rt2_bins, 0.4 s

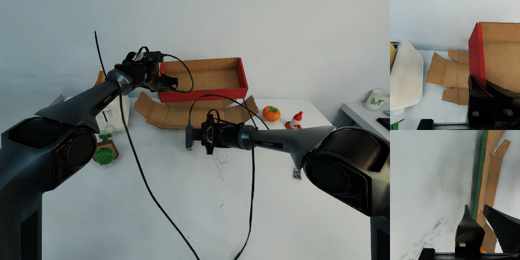R 490 -26 51, 73 11 -68, 68 0 73, 34. L 593 147 201, 75 -5 -66, 0 -100 8, 8. Camera 15 32 512, 73 -2 -68, -1 -100 2

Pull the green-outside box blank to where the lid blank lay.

0 145 131 118 129 129 127 166 128 128 128 128 128 128 255
